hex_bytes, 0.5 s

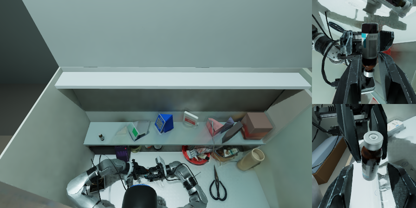R -44 896 263, -98 7 -19, -13 49 86, 39. L -46 871 274, 82 57 6, -34 40 85, 17. Camera 990, 1 76 65, 100 -1 0

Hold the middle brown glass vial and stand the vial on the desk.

800800800800800800F248038027FE800800800F6E
